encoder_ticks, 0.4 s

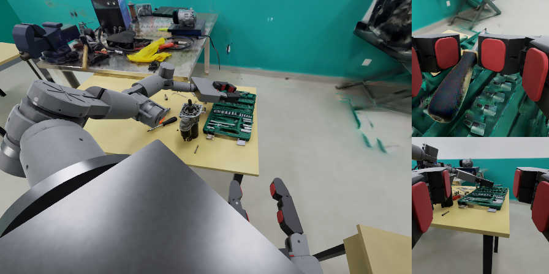R joints 102 -71 -11 107 -86 -51 -84, 381 113 205, 66 75 3, 75 -66 -1, 106. L joints -130 -62 88 -32 -94 48 88, 885 548 61, 85 -39 -34, -43 -90 -4, 2. Torso joints 466. Base. Head 46 48. Camera 118 44 680, 47 48 -75, 71 -70 0
3211,1235,1925,3267,1065,1466,1090,106,564,1348,3047,1681,978,2596,3054,2,466,0,0,2048,2569,2597

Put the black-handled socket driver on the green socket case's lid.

3211,1235,1924,3267,1064,1466,1091,105,513,1339,3040,1780,964,2604,3125,0,466,0,0,2048,2568,2597
